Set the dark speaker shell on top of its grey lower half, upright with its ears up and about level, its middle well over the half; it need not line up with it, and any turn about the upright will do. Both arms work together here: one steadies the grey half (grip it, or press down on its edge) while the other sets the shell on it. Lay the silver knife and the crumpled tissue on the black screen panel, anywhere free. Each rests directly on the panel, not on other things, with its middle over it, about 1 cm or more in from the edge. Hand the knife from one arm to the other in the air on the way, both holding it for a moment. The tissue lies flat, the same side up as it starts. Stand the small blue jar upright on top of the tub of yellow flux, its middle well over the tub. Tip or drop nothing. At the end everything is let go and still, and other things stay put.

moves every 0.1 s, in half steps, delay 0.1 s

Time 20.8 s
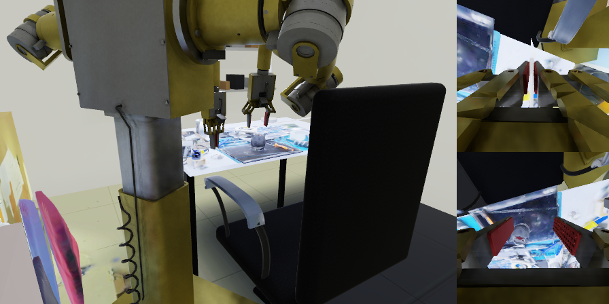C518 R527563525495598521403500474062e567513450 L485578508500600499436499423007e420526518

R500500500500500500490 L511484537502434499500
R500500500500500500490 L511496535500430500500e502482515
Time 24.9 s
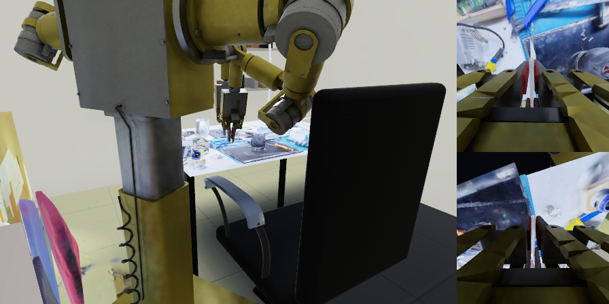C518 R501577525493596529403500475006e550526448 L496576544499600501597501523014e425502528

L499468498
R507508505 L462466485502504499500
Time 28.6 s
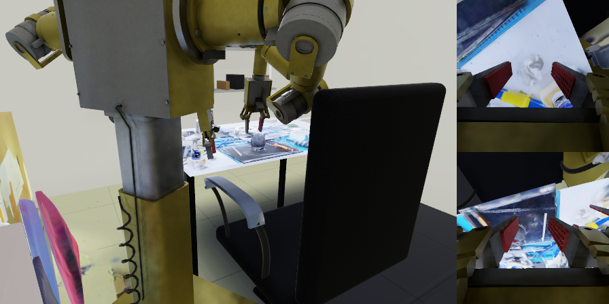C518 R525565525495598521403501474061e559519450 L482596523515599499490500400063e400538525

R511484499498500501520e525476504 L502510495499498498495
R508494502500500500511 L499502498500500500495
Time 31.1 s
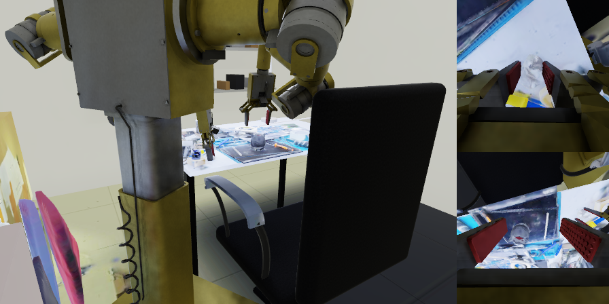C518 R527563525494598520404500474079e562516451 L481595522514599499490500401035e401539524

L524438523500496496500
L547456547499494494500
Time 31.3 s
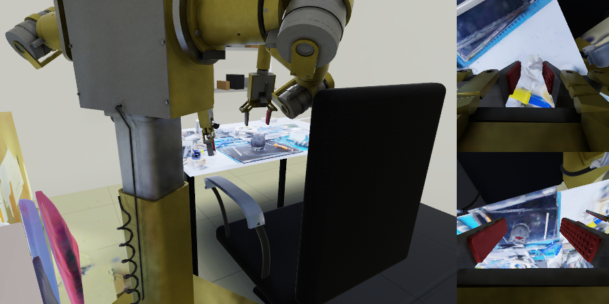C518 R527563525494598520404500474079e562516451 L483589523515599499491500400035e403537525

L567476570500494491500
L569490578500492491500
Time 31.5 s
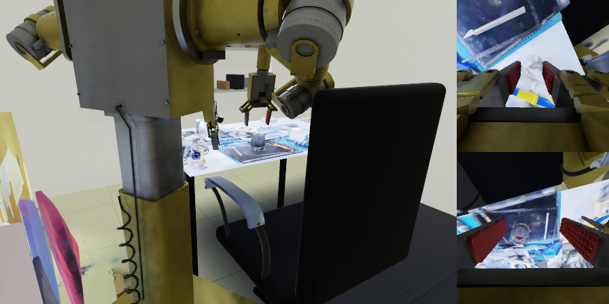C518 R527563525494598520404500474079e562516451 L488585529518598499493500400035e406532526

L569494578500492491500
L567502575501492493500e524440526
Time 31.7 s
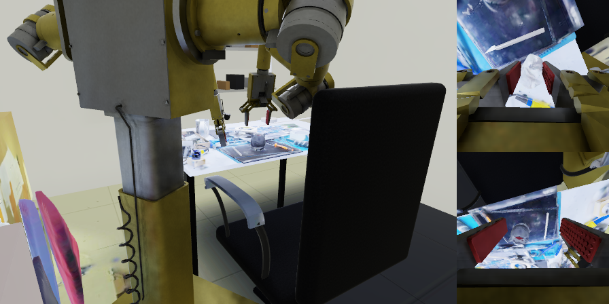C518 R527563525494598520404500474079e562516451 L496585537521598499496500400035e408528528

L565506571502492495500e528432526
L560508572501494497500
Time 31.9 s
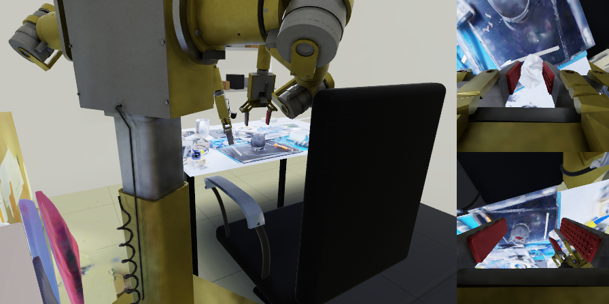C518 R527563525494598520404500474079e562516451 L503585545525597499499499400035e411522531

L561512569500494496500
L547508552501494497500
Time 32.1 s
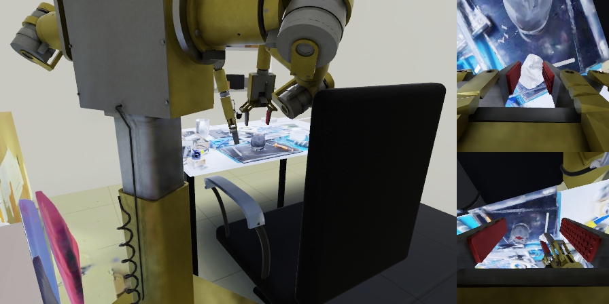C518 R527563525494598520404500474079e562516451 L510587553526597500501500400035e416515531

L530504534500496500500e531440499
L515500515e515462503
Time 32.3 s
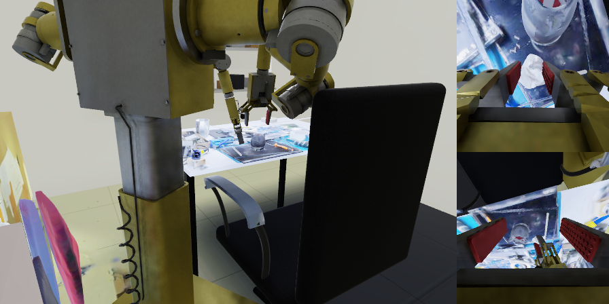C518 R527563525494598520404500474079e562516451 L514588557527596500503499400035e420509530

L502496508
hold
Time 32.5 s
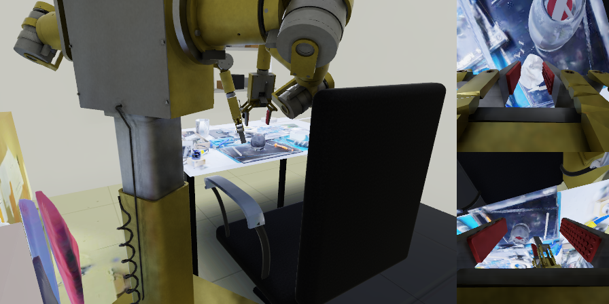C518 R527563525494598520404500474079e562516451 L516588559527596500504499400035e421505531

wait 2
L500516500
L500532500
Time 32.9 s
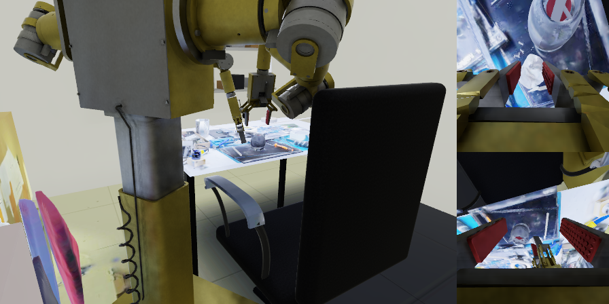C518 R527563525494598520404500474079e562516451 L516589559527596500503499400035e422505530

L499530498
L499522498
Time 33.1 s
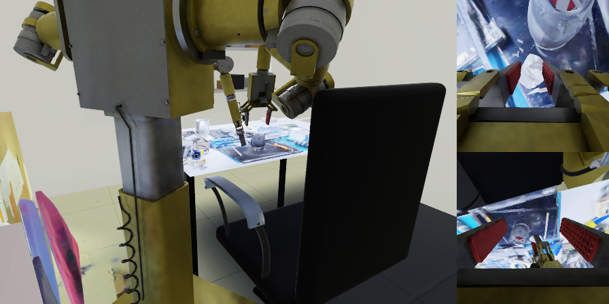C518 R527563525494598520404500474079e562516451 L516591559527596500504499400035e422506530

L500512500500500500522
L498504501500500500522
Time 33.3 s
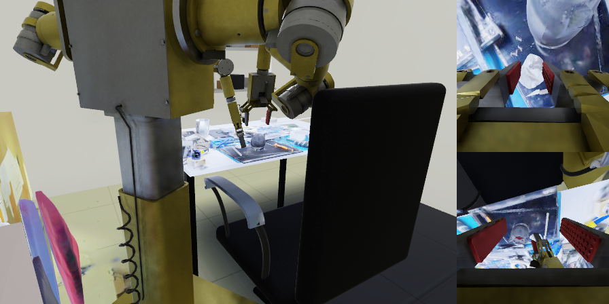C518 R527563525494598520404500474079e562516451 L516593559527596500504499400036e422506530

L500500500500500500518
L500500500500500500505
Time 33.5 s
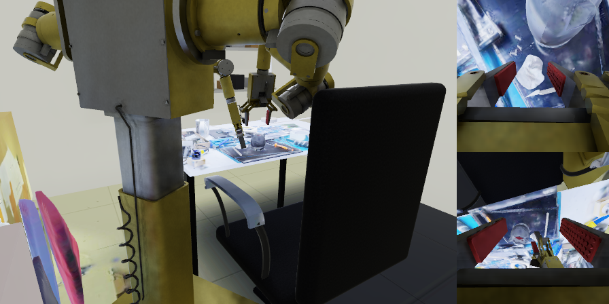C518 R527563525494598520404500474079e562516451 L516594558527596500503499400055e422506529

hold
hold
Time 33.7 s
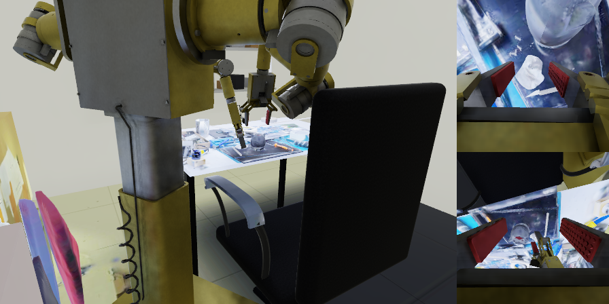C518 R527563525494598520404500474079e562516451 L516594558527596500503499400055e422506530

L496488500
L493478499
L486452499
